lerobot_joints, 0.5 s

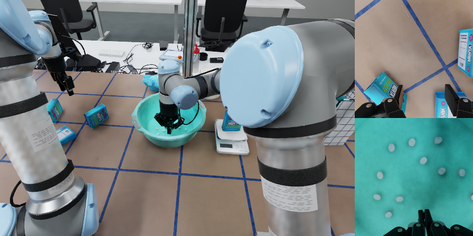R joints 119 -57 93 -126 -90 40, 504 54 37, -1 0 -100, -21 -98 0, 6. L joints -63 -110 -93 -67 91 59, 600 528 154, 0 0 -100, -54 -84 0, 61. Camera -111 -18 674, 74 5 -67, 7 -100 1
{"right_j1.pos": 118.7, "right_j2.pos": -57.3, "right_j3.pos": 93.1, "right_j4.pos": -125.9, "right_j5.pos": -90.0, "right_j6.pos": 40.1, "right_grip.pos": 7, "left_j1.pos": -63.4, "left_j2.pos": -110.0, "left_j3.pos": -93.2, "left_j4.pos": -66.5, "left_j5.pos": 90.5, "left_j6.pos": 58.8, "left_grip.pos": 69}

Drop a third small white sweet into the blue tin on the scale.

{"right_j1.pos": 106.2, "right_j2.pos": -73.0, "right_j3.pos": 96.8, "right_j4.pos": -114.2, "right_j5.pos": -89.9, "right_j6.pos": 18.3, "right_grip.pos": 0, "left_j1.pos": -63.4, "left_j2.pos": -110.0, "left_j3.pos": -93.2, "left_j4.pos": -66.5, "left_j5.pos": 90.5, "left_j6.pos": 58.8, "left_grip.pos": 69}
